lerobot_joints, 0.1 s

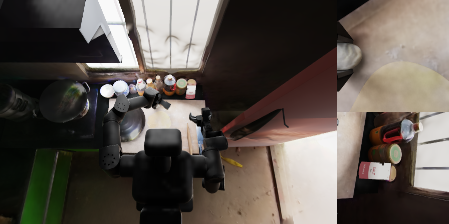R joints 23 -9 -10 -161 -21 82 -2, 359 -227 260, 80 12 -58, 14 -99 0, 107. L joints -73 14 -118 -64 11 20 -50, 482 77 26, 1 0 -100, -86 51 -1, 39. Camera -3 -21 1403, 30 0 -95, 1 -100 0
{"right_j1.pos": 23.2, "right_j2.pos": -8.9, "right_j3.pos": -10.2, "right_j4.pos": -161.1, "right_j5.pos": -20.9, "right_j6.pos": 81.8, "right_j7.pos": -1.7, "right_grip.pos": 100, "left_j1.pos": -73.2, "left_j2.pos": 13.5, "left_j3.pos": -117.5, "left_j4.pos": -64.1, "left_j5.pos": 11.1, "left_j6.pos": 20.4, "left_j7.pos": -50.3, "left_grip.pos": 37}

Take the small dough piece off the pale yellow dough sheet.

{"right_j1.pos": 23.2, "right_j2.pos": -8.9, "right_j3.pos": -10.2, "right_j4.pos": -161.1, "right_j5.pos": -20.9, "right_j6.pos": 81.8, "right_j7.pos": -1.7, "right_grip.pos": 100, "left_j1.pos": -71.1, "left_j2.pos": 13.5, "left_j3.pos": -115.0, "left_j4.pos": -62.5, "left_j5.pos": 7.6, "left_j6.pos": 19.1, "left_j7.pos": -51.7, "left_grip.pos": 35}
